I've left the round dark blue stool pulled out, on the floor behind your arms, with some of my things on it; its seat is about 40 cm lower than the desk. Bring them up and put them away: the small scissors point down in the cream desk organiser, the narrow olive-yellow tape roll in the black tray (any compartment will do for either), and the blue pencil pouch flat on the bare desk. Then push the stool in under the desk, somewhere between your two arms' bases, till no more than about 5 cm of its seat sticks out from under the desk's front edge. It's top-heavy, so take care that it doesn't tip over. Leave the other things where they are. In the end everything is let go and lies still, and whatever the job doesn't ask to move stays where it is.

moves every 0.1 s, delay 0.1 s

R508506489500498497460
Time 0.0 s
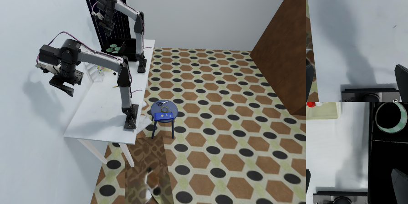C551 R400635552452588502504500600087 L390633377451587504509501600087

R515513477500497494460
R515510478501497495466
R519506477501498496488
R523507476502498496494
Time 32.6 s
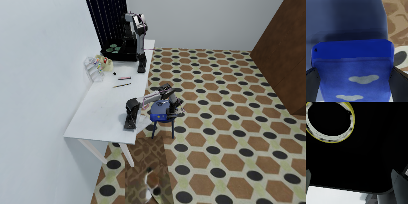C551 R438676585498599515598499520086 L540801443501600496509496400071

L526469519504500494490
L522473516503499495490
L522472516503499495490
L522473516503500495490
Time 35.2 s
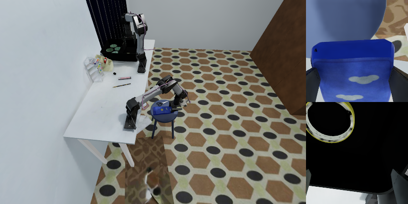C551 R438676585498599515598499520086 L543773445492600500517502402071

L509455506508495502490
L510454507509495501490
L505452504508495502490
L501448502508494503490
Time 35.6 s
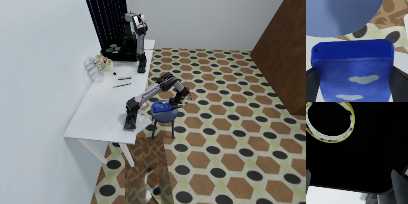C551 R438676585498599515598499520086 L543761445486599503522506403071

L505456505508495501490
L504455506508495501490
L499454504508494502490
L495449502508494502490
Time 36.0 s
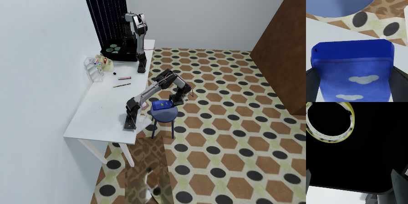C551 R438676585498599515598499520086 L541749445481598505526510404071

L500457504508495500490
L498456505507495500490
L493456504507494501490
L487452503506493502490
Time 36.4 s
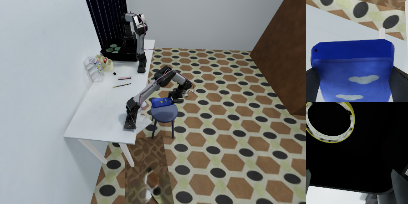C551 R438676585498599515598499520086 L538737444477597507531514406071

L492460506507494501490
L489460507507493500490
L483461507506493501490
L476456507505492501490
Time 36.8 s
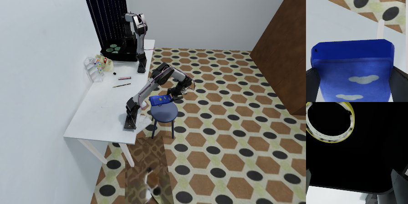C551 R438676585498599515598499520086 L533726442474596508534517408071

L483463510505493500490
L480465511504493500490
L475466509503493500490
L468464508502492501490
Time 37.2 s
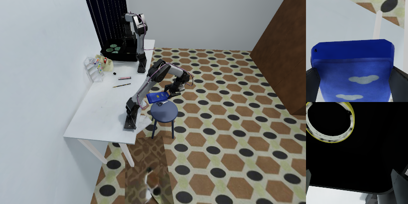C551 R438676585498599515598499520086 L526717443471596506540518410071

L476469509503494499490
L476471509503495498490
L470473507501495499490
L463471507499495500490
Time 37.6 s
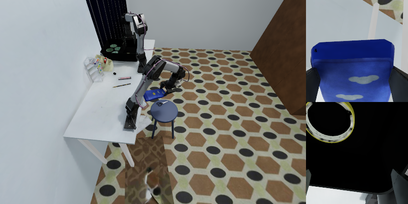C551 R438676585498599515598499520086 L517709444470595503546518413071

L472475508500496499490
R497498492500498499500 L472478506499497498490
R494496483499495499500 L468480503498498497490
R492494476499493498500 L460478502496497497490
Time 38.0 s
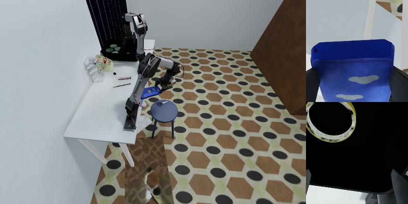C551 R437675583498599515597499523086 L506703446470595499552515416071

R495496482500496498500 L469481504497498497490
R494497477500494497500 L470483503498499496490
R493497470500492495500 L467485500497499496490
R491496462499489495500 L461483499497497495490
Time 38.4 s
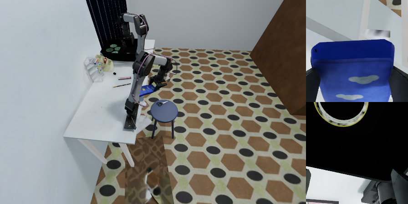C551 R433673574498599514594497534086 L495698446472596493556510418071

R494498472500493496500 L470485502498498496490
R496500472500494496500 L469487500498498496490
R497501468500492495500 L466489497498497495490
R497501462500490495500 L459487495498495494490
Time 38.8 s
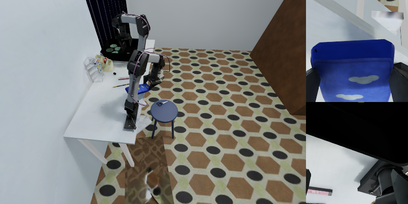C551 R430671562499599513588495546086 L483695445476596488561506421071

R498502472501493496500 L469488498500497495490
R500503472501493496500 L470489496500497495490
R502505469501492495500 L467491493500496495490
R503505463501490494500 L460490492501493495490
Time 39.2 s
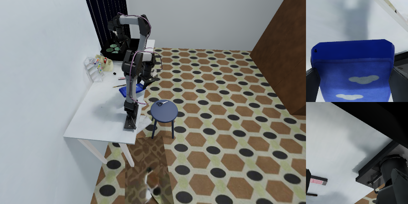C551 R429671551500599513581492559086 L471692443481597485567502426071

R503504473501493495500 L469490495502495496490
R504506474502494496500 L470492494502495496490
R506507471502492496500 L467493491502494496490
R508508465502490495500 L461493488503491496490
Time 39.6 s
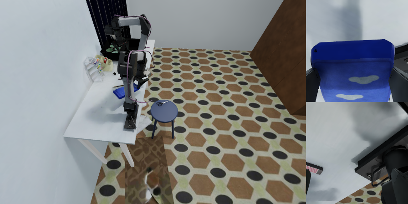C551 R429672539501599514571490569086 L460690441486598484575500433071

R507507474502493496500 L470493492504494497490
R510508475502494496500 L471494491505494497490
R513510472503492495500 L468496488505492497490
R515511467503490494500 L462496485505490497490
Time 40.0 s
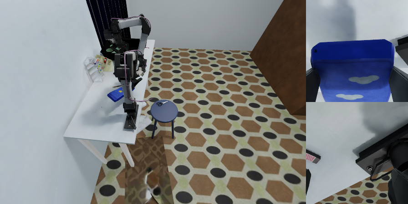C551 R431673528501599514560488579086 L448688435491598485582499443071

R512510476503493495500 L471496491505493498490
R514512476504494495500 L472498490506493498490
R518514473504492495500 L469499488507492498490
R521516469504490494500 L463499483507489499490
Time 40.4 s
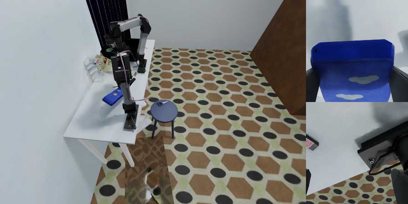C551 R436675518501599516548486586086 L438688430495599488589499454071

R516513477504494495500 L472499488506493499490
R518514478504494496500 L474502487506494499490
R522516475504492497500 L472505485507493499490
R527518472505490496500 L467506481508490500490
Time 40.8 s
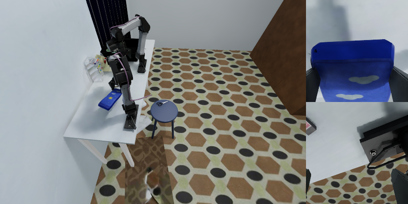C551 R443678509501598519535482592086 L428689424497600493594500467071

R520515479504494497500 L475504487507494500490
R521516481504495498500 L478509488507495499490
R525517480504493499500 L478515488508494498490
R531520477505491498500 L476519484508491497490
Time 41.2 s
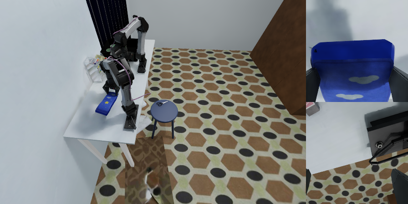C551 R450681501499598521522480595086 L419693419498600499598502478071

R524517483504494498500 L483514489506495498490
R525518486504495499500 L490518495505498497490
R528519486504493500500 L495525499505500497490
R534521484505491500500 L496532497504499496490
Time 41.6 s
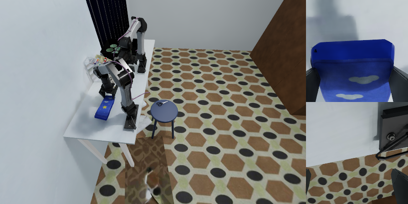C551 R460686494496597522510478597086 L414698416498600505599502485071

R526518489505495499500 L499525497502499496490
R526519492504495500500 L500520499501500497490
R529521492504493501500 L499517501
R535524491504490502500 L499519501
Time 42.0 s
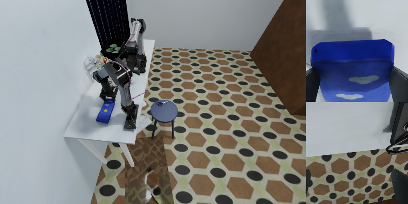C551 R469690489492597522498477597086 L414706415501600507599500487071

R526520495505494501500 L500515500
R526521497504495502500 L500510499
R528524496503493503500 L499505500
R534528496503491503500 L499504501
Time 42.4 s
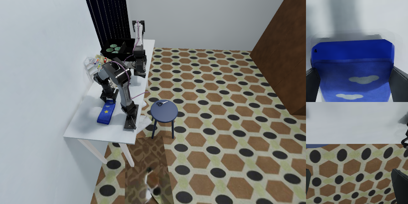C551 R480695486488597521487477597086 L414708415501600506599500486071

R523523500504494503500 L499504501
R522524501503494504500 L499504501
R524527500502493504500 L499503501
R529532500502490505500 L500502501
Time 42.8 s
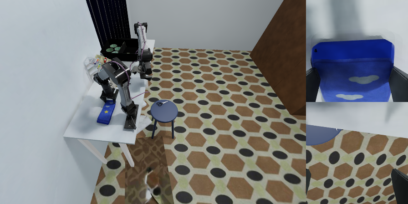C551 R490702484484597518476478595086 L414709414501600506599500487071

R519527503503493505500
R517528503502493506500 L500501501501500500517
R518531501500492506500 L500500501501500500517
R523536501499490507500 L501500501501500499514
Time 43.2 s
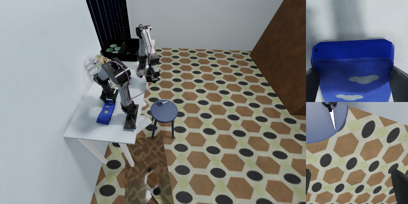C551 R500710483480597515466479592086 L414710415501600507599500486086

R514529503500493506500
R512530503500494506500 L500497499
R513534502499493506500 L500494499
R518540503499491506500 L499492499
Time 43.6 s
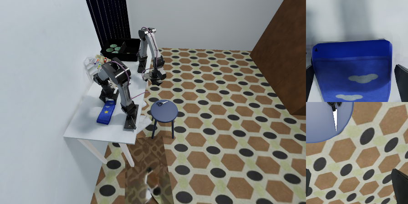C551 R508719483477597510457481588086 L414710415502600508599499486087

R511532504500494506500 L498491500
R509532503499495505500 L496483502
R510536500498495504500 L494475503
R513543502498494504500 L491469506502500504500
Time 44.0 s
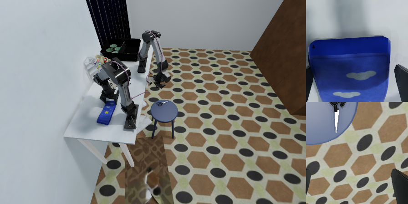C551 R514729483475597506450482585086 L416708413506600505599494486087

R506534504500496504500 L489472508503500506500
R505534503499497503500 L490469508503500506500
R505538500498498501500 L492464506502500505500
R505546503499497502500 L491458507503500505500
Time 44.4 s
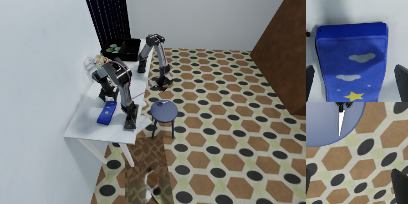C551 R519740483476597501446485583086 L416701413507600504599494486087

R499537507501498503500 L490465507504500506500
R498537507502500502500 L491476507503500506500
R499540504501501499500 L493485505502500505500
R498548507502501499500 L494488504502500504500
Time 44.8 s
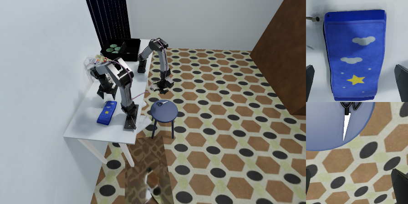C551 R521751484477597500444487582086 L415695414505600506599496486087

R496538509503501500500 L494488504502500504500
R494538510504503498500 L494488504502500504500
R496541507503504496500 L494488504502500504500
R492548510504505496500 L495490503502500504500
